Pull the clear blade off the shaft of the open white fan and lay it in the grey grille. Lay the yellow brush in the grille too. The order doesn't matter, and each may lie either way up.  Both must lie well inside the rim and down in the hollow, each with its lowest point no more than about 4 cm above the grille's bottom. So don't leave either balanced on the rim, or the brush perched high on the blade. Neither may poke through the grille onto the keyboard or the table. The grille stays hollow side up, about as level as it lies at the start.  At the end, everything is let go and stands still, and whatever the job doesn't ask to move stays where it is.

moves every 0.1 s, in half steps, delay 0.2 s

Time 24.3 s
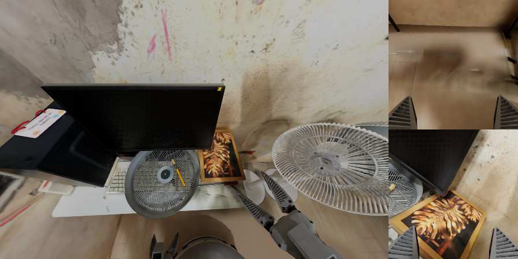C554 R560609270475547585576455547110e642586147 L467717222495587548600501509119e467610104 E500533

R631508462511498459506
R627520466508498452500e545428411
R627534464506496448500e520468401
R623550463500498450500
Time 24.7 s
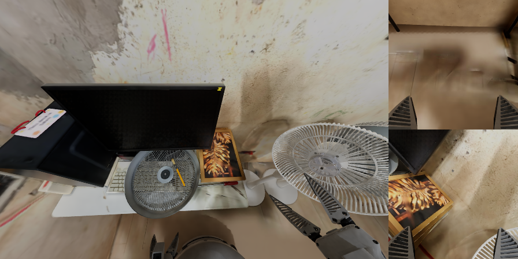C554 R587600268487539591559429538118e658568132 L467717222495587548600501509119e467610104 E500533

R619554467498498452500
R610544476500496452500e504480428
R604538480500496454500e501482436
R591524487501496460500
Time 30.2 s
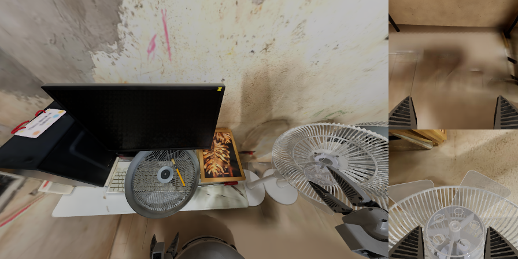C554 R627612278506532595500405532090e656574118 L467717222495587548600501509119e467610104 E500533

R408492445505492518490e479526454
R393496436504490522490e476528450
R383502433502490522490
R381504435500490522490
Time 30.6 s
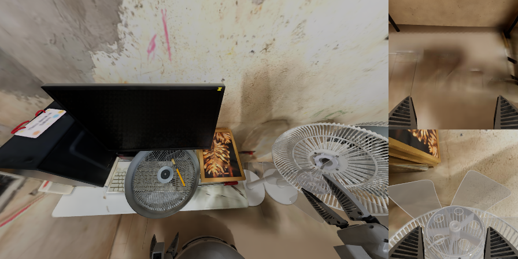C554 R610609269497528596508404528090e653577112 L467717222495587548600501509119e467610104 E500533

R382500443500492522490
R381500451498492522490
R381498461496494524490
R378498466494494524490
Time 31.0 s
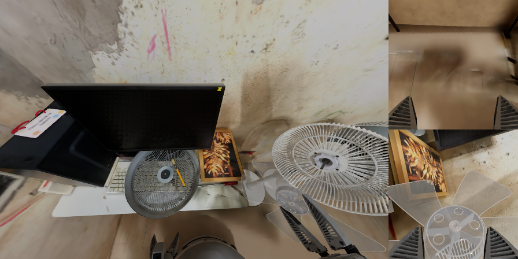C554 R584613255486528595521407531090e648583107 L467717222495587548600501509119e467610104 E500533

R379496479492494525490
R379498485488494525490
R376502492484494527490
R374500500482496529490
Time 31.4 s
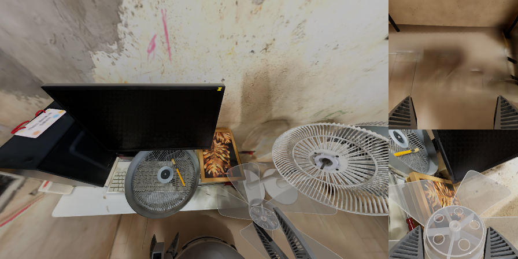C554 R558617246476533591535415540090e639593110 L467717222495587548600501509119e467610104 E500533

R373506508478496530490
R373510514474496530490e384556547
R368520518469494532490e374546546
R366522524467496534490
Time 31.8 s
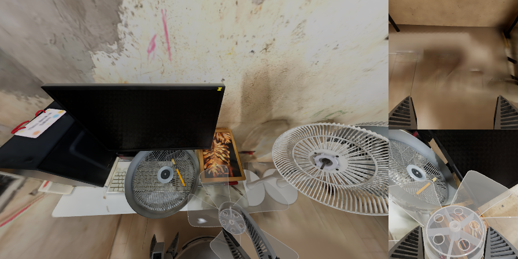C554 R532620244465542584548431555090e622605119 L467717222495587548600501509119e467610104 E500533

R371528532463496533490
R375528540463496533490
R382532551461500531490
R380536553460500529490
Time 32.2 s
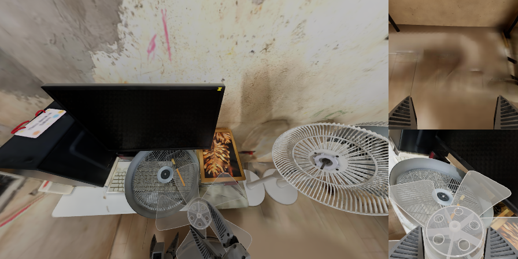C554 R506628248452553570558460571090e596611130 L467717222495587548600501509119e467610104 E500533

R396530552462502523490
R410526547465502517490
R433518537473502512490
R452510526481500509490
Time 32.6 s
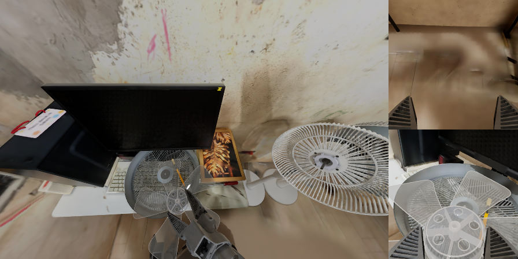C554 R485637259443561554564492577090e574607143 L467717222495587548600501509119e467610104 E500533

R473502512492500505490
R488496505e486492503
R494496502
hold
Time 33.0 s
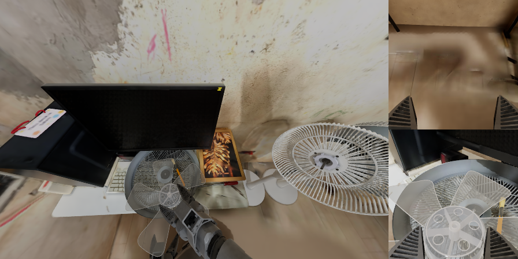C554 R477639263440564548564503576090e565601151 L467717222495587548600501509119e467610104 E500533

hold
hold
hold
hold
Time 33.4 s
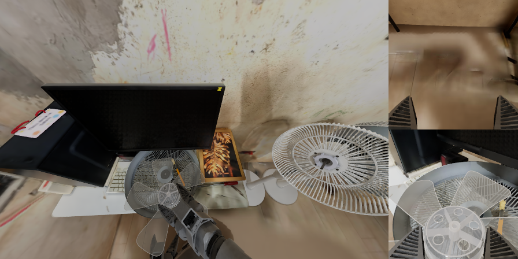C554 R477639263440564548564503576090e564601151 L467717222495587548600501509119e467610104 E500533

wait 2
R493500515
R486500531
R476494556
R466492572
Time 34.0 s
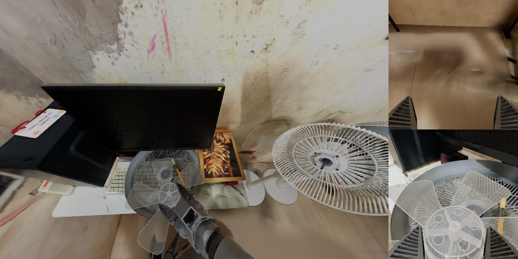C554 R476640265440564548565503576090e563600153 L467717222495587548600501509119e467610104 E500533

R464490581
R462488581e480440577
R466490576e486442571
R476492572
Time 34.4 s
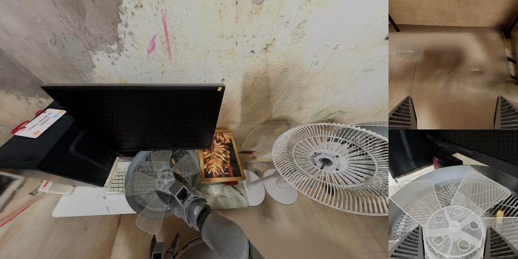C554 R470642278440565547565504576090e558592163 L467717222495587548600501509119e467610104 E500533

R482510545508498501490
R490526523512498501490
R497536508508500501490
R502538498
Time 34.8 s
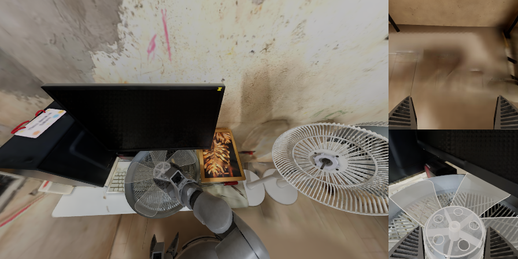C554 R465643289439562549564502577090e556584172 L467717222495587548600501509119e467610104 E500533

R502532498e514504505
R502528500e513502509
R509512511
R504500506
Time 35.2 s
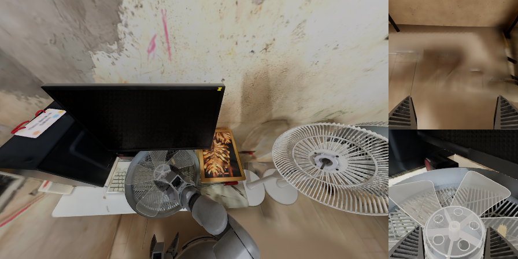C554 R465651288439561550564501577090e557586171 L467717222495587548600501509119e467610104 E500533

R500496504
R500494502
R500494502
hold
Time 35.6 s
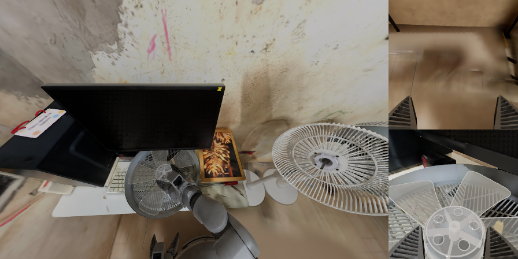C554 R466652289439561550564501577090e558586172 L467717222495587548600501509119e467610104 E500533

hold
hold
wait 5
R500500500500500498525
R500500500500500498525
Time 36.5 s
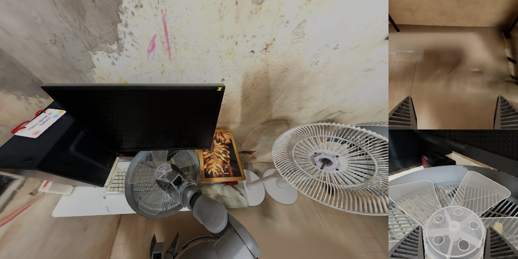C554 R466651289439561551564500577090e558586172 L467717222495587548600501509119e467610104 E500533

R498500500500500500515
hold
hold
hold
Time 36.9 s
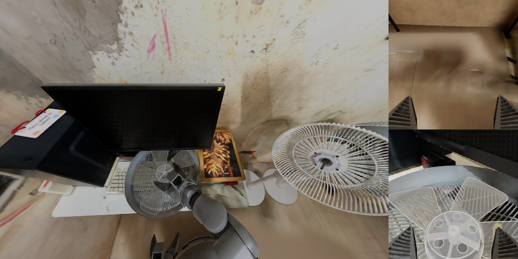C554 R466651290440561551564500577112e558586172 L467717222495587548600501509119e467610104 E500533

hold
R504484498
R508470495
R524458480500500500507
R535450469500500500507
R560452450502500502500
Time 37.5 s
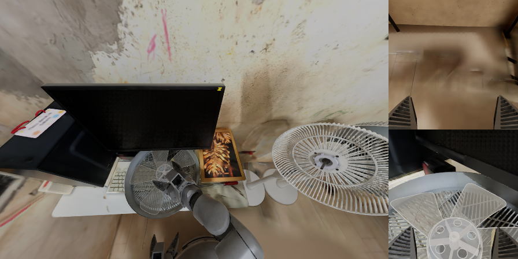C554 R466645289439561551564500577114e560588171 L467717222495587548600501509119e467610104 E500533

R577458434502500502500e576568450
R581474436502502502500e574558452
R571480441
R552490456500500502500
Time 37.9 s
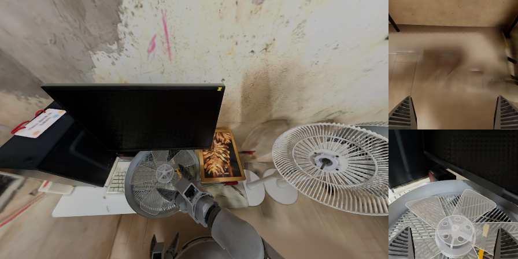C554 R477633280437558552564499577118e570597164 L467717222495587548600501509119e467610104 E500533

R537494469
R519502481
R509506493
R504506496
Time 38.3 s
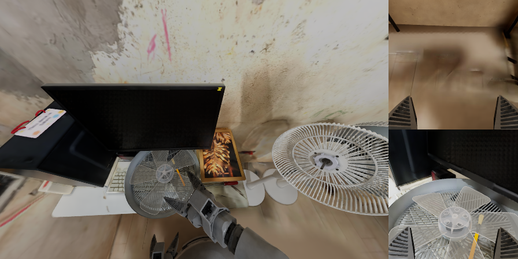C554 R485629272437556553564499577118e578603158 L467717222495587548600501509119e467610104 E500533

R504506496
R504506496
R504506496
R502504496
hold
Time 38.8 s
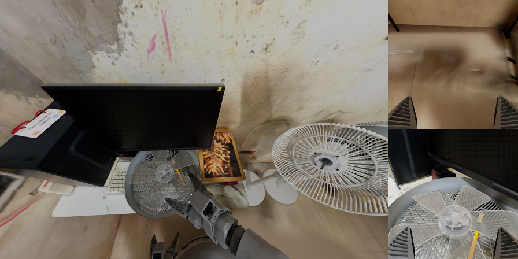C554 R486629272437557553564499577118e578603158 L467717222495587548600501509119e467610104 E500533

hold
hold
hold
hold
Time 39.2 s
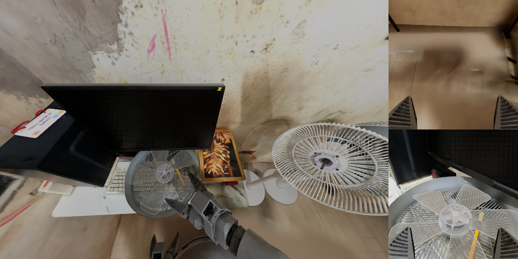C554 R486630272437557553564500577118e579603157 L467717222495587548600501509119e467610104 E500533

hold
hold
hold
hold
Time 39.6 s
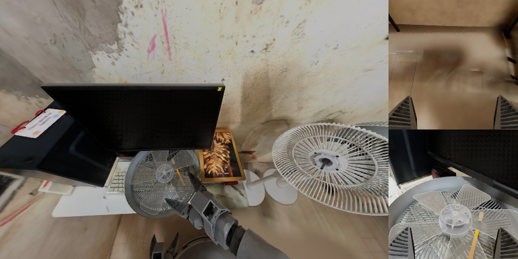C554 R486630272437557553564500577118e579603157 L467717222495587548600501509119e467610104 E500533

hold
hold
hold
hold
